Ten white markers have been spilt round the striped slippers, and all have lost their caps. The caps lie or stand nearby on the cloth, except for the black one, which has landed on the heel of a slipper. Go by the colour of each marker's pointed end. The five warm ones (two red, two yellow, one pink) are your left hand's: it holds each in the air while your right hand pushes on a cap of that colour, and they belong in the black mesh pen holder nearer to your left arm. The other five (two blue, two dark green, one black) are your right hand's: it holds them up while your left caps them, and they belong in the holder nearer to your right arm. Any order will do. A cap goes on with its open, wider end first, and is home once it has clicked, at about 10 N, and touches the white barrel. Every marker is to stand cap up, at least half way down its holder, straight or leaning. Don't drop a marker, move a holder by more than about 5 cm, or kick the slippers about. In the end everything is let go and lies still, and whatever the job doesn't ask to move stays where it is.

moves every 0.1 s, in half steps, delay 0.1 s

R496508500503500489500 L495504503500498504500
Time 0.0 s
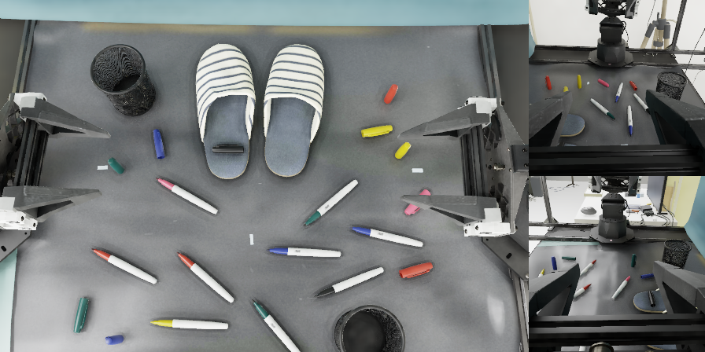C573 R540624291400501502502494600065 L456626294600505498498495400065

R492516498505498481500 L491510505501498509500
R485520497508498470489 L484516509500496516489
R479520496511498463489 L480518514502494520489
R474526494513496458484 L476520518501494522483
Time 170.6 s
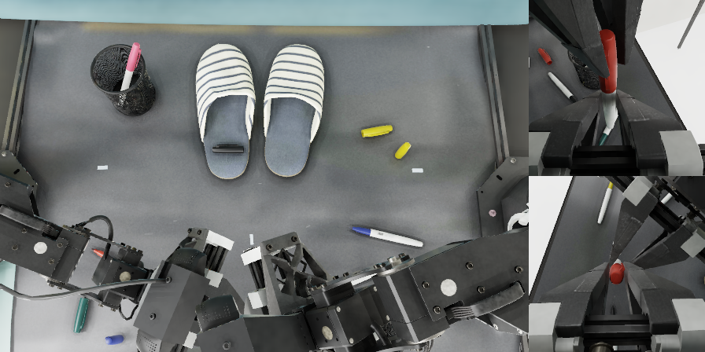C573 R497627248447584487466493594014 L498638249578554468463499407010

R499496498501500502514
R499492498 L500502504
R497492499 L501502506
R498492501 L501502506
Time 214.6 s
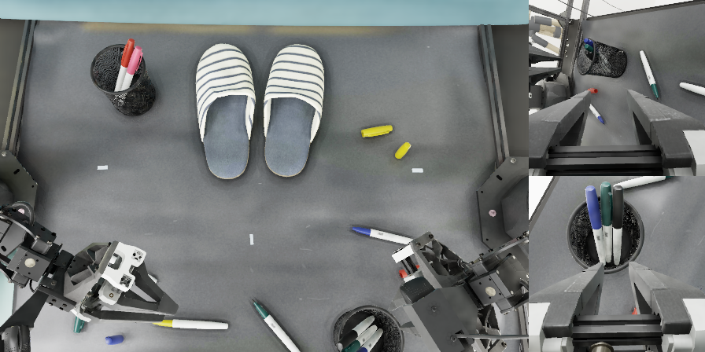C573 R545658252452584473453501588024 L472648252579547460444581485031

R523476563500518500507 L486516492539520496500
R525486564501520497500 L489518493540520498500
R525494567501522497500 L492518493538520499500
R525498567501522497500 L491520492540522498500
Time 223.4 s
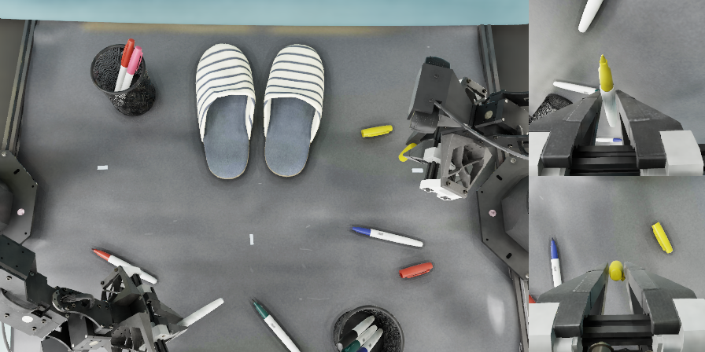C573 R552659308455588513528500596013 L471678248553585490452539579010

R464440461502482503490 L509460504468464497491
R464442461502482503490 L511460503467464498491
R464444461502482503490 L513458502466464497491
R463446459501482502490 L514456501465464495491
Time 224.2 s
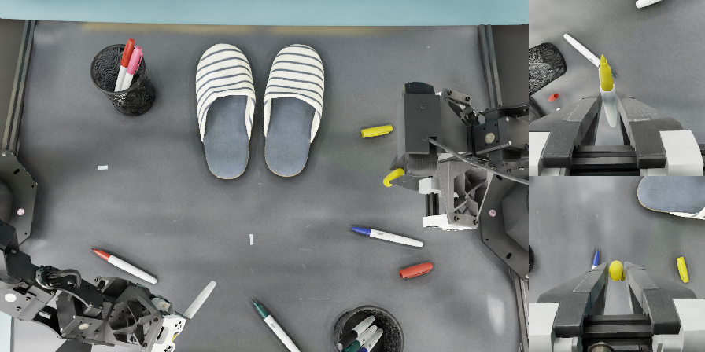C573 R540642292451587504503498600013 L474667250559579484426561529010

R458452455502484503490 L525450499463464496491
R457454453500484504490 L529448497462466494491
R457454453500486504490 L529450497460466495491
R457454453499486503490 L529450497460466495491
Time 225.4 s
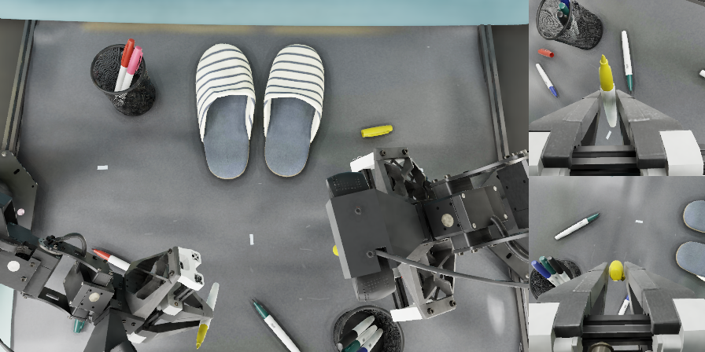C573 R521625268450586493477495597013 L484653251568569475431551448010

R453462451500490504490 L535454496460470498491
R453462451500492504490 L536456495460470498491
R453464451500492504490 L539458496460472498491
R451466452500492504490 L540462493460474498491
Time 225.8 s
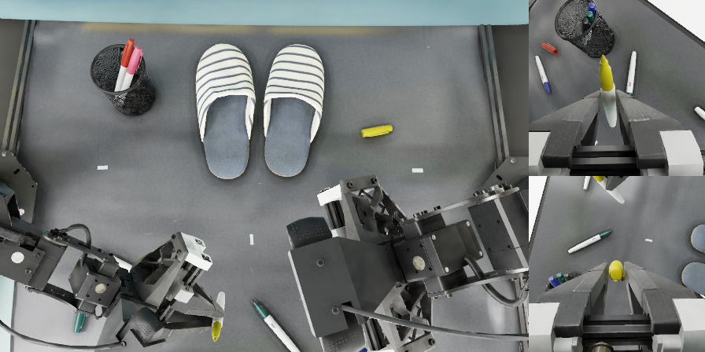C573 R513621259450586490472494596013 L488647251572564473442535427010

R453470455500492504490 L537466492462476499491
R468474468499496505490 L529470495471482498491
R473478477 L527472494476486498491
R475478480499498505490 L525476495477486497491
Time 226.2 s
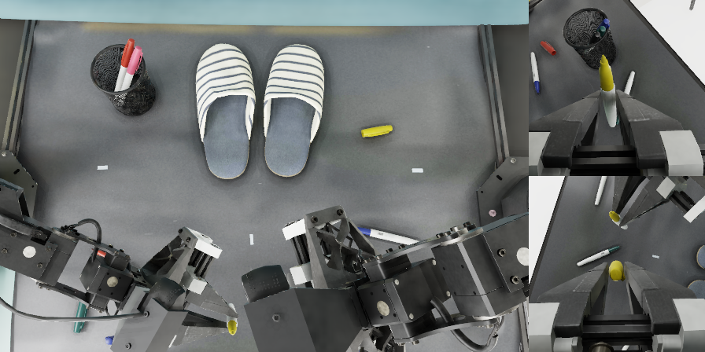C573 R506619251450586488468494594013 L493644250575560471452518414010

R476480482 L523478496477486497491
R478480482 L522476494482488497491
R487480489499498503490 L518478494486492496491
R487482494 L518478494488494495491
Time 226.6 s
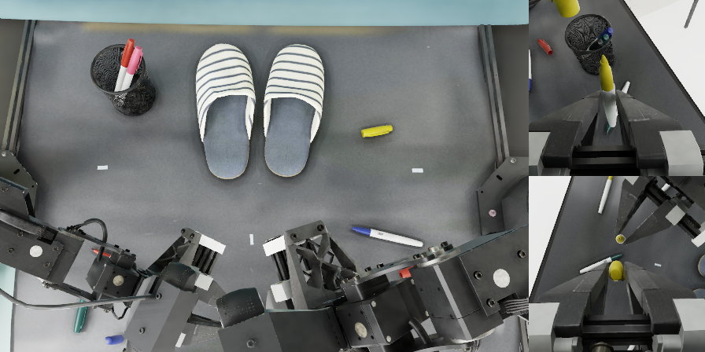C573 R502619248450586488466493594013 L495643250576558470458508409010

R487482494 L516480495488494495491
R484484493499500505490 L519478496486494496491
R484484493499500505490 L518478494486494496491
R487482494497500506490 L517480497488494495491
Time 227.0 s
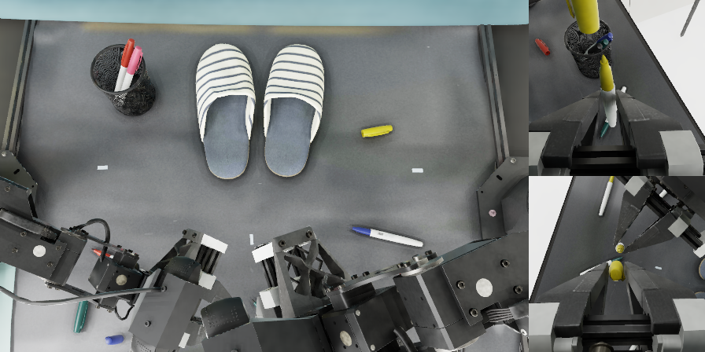C573 R500620247450586488466493594013 L495642249576557469461503408010

R491482496499500505490 L514480496493496495491
R495478496499500505490 L512482497495498496491
R497480499 L512482497497498495491
R498480501 L511482498497500495491
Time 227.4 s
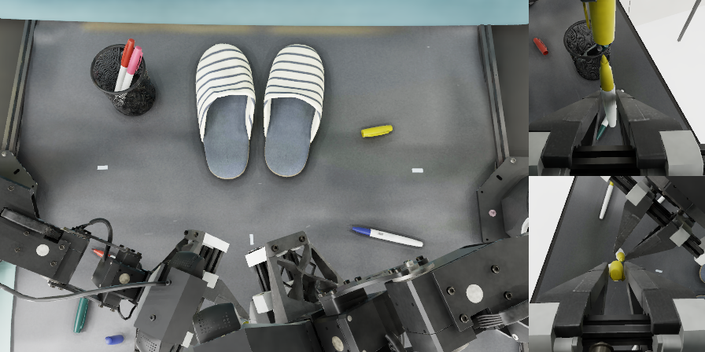C573 R499620247450586488466493594013 L496642249577556469463499407010

R498480501 L511484498
R500482500 L508486498
R501488502 L506490499
R501492502 L502494499
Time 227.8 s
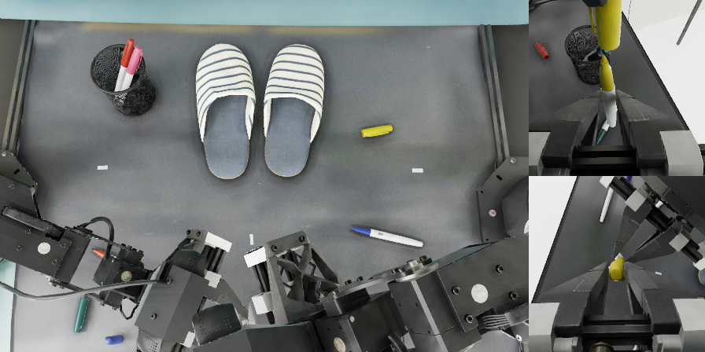C573 R499618247448585488466493594013 L497641249578555468463499407010

R501494502 L502494499
R503496501
R503496501
R503496501
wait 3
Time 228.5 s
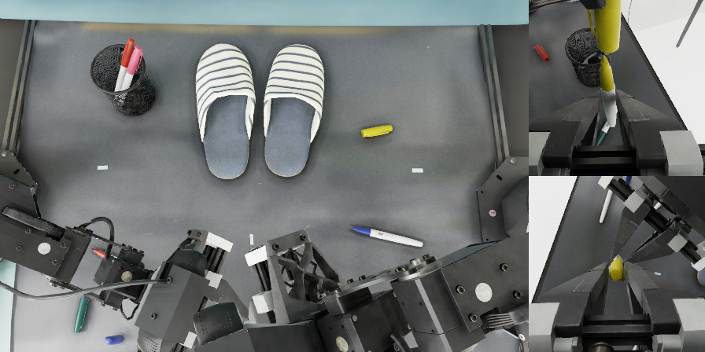C573 R499618247448585488466493594013 L498640249578554468463499407010

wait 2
R500500504
R500502507
R499500510
R500502507
R498504508
R498504508
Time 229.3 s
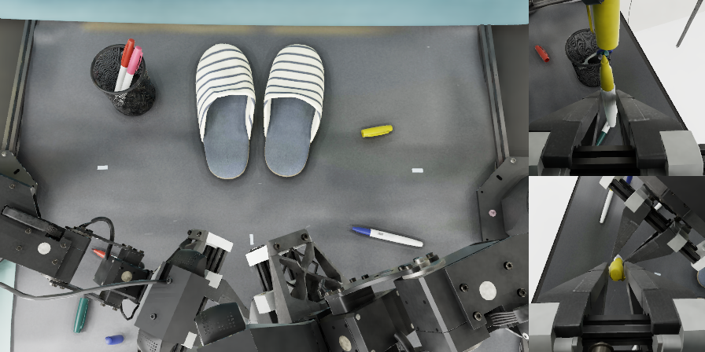C573 R499617247448584487465493594013 L498640249578554468463499407010

R497506506
R497508506
R497510506
R496510505
R498514504
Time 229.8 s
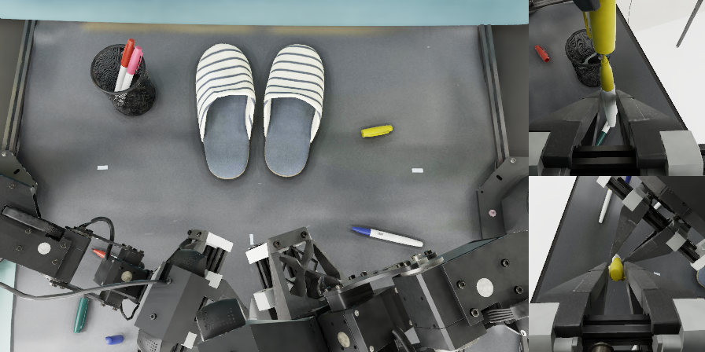C573 R499618247448584488466493594013 L498640249578554468463499407010

R497518502
R497526502
R497530499
R496530500
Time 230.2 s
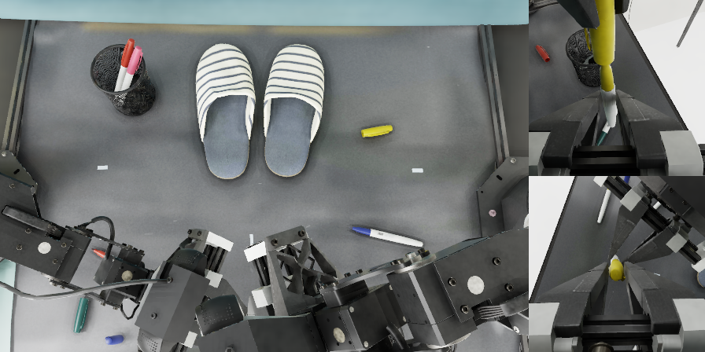C573 R498621248448584488466493594013 L498640249578554468463499407010

R495532499
R496532500
R495530499 L499498498
R496526500
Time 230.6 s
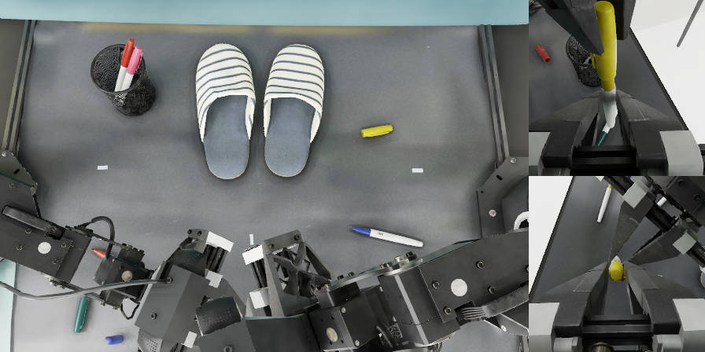C573 R498624248448584487466493594013 L498640249578554468462499407010

R496526500 L500496500
R496526500 L500492500
R496526500 L502488499
R496528500 L502486499
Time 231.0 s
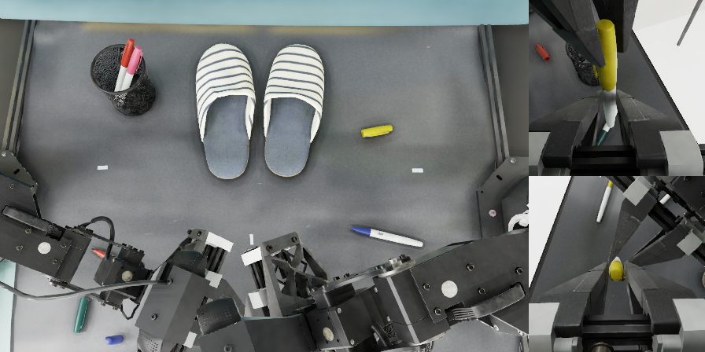C573 R497628248447584488466492594013 L497640249577555468462499407010

R497522499 L503486501
R497518499 L504484500
R500516500 L504484500
R500516500 L504482500
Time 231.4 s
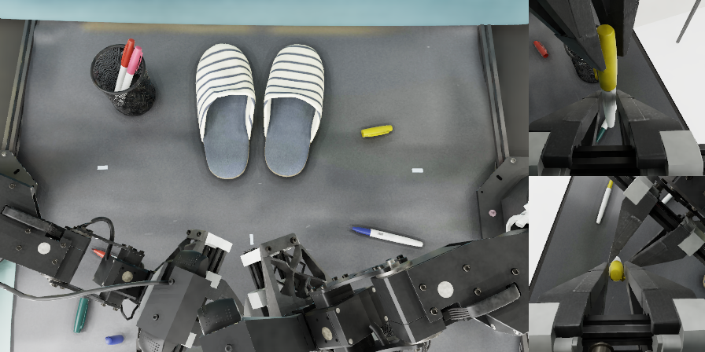C573 R497628248447584487466492594013 L497641249577556468463499407010

R500516500 L504482500
R500516500 L504482500
R498514501 L504484500
R500514500 L504484500
R500514500 L504484500
R500514500 L504486500
R500514500 L504488500
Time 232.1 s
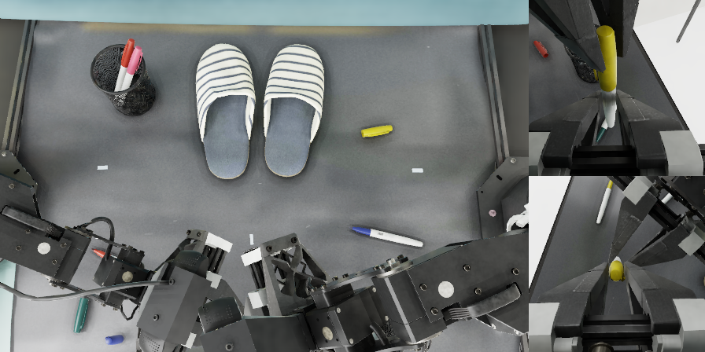C573 R497628248446584487466493594013 L497640249577556468463499407010

R499512498 L503490501
R498512501 L503490501
R497514499 L503492501
R497514499 L502492499
R499514498 L503492501
R498516501 L503492501
R497516499 L500494500
R497516499 L500494500
R497516499 L501494502
R497516499
R497518499
R497518499
R497518499
R497518499
R497518499
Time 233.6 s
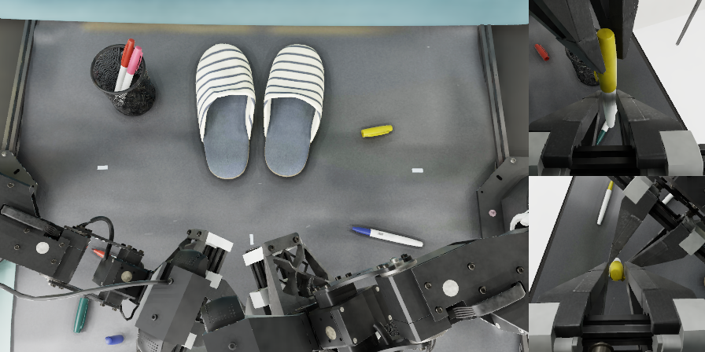C573 R497627248446583487466493594013 L497639249577555468463499407010

R500498500
R502478499
R502486499
L497514499
R497506499 L494522497503500505491
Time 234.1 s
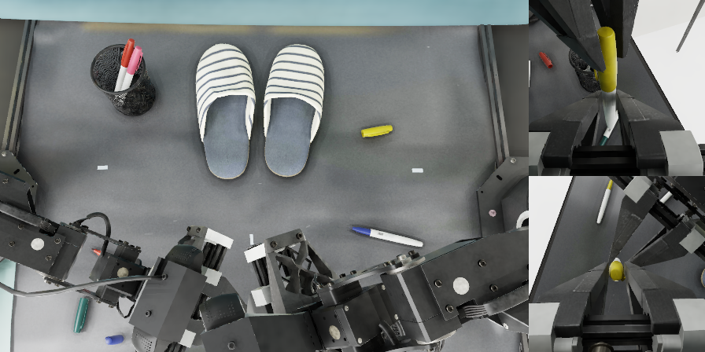C573 R498624248447584487467493594013 L498636249579552468463499407010

R496506498 L494522497503500505491
R498506497 L495522496
R498506497 L496520498
R496506498 L496520500
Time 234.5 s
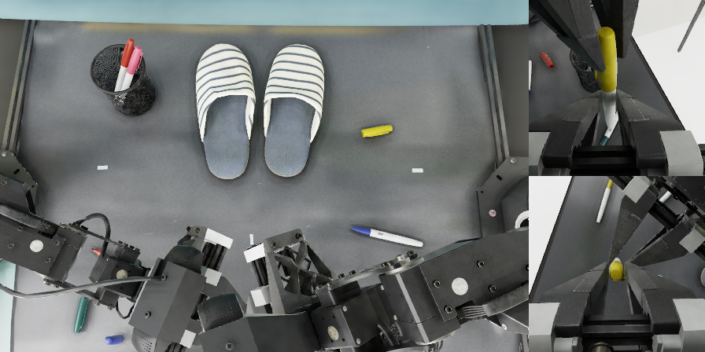C573 R498624248447584488467493594013 L498636249579552468463500407010

R496506498 L496520500
L498516501
L498514501
L500510500
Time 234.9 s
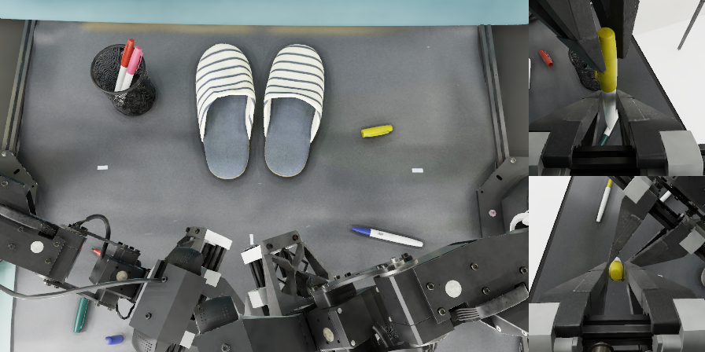C573 R497625248448585488466493594013 L498637249579553468463500407010

L500508500
R500496500 L500508500
R500496500 L500506500
R500496500 L500504500
R500496500 L498506501
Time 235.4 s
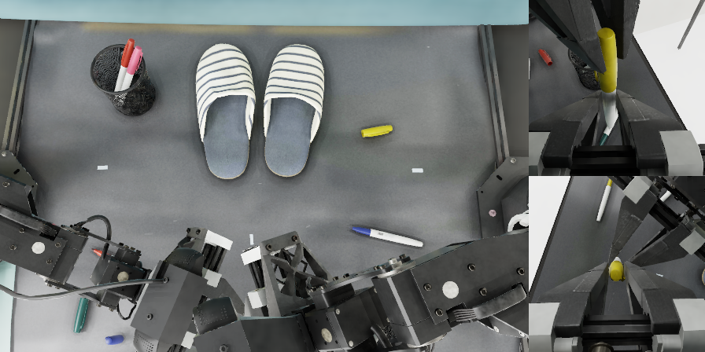C573 R497626248448585488466493594013 L498637249579553468463500407010

R500496500 L497506499
R500496500
R500496500 L499504498
R500496500
R500496500
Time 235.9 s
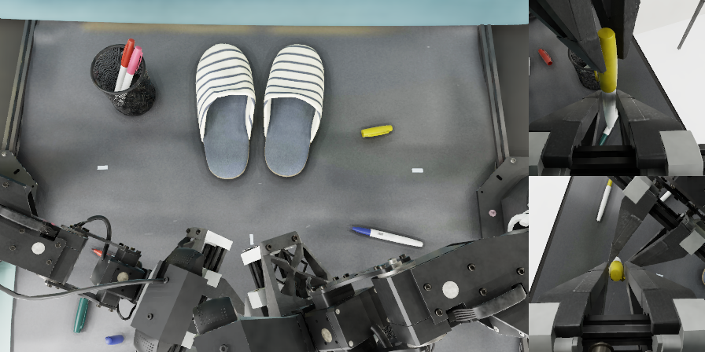C573 R497626248448585488466493594013 L498637249579553468463500407010

R500496500 L500504500
R500496500 L500504500
hold
R500496500
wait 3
R500498500498500501516
R502498499498500501516
R500496500498500501513
R504498502 L500492500
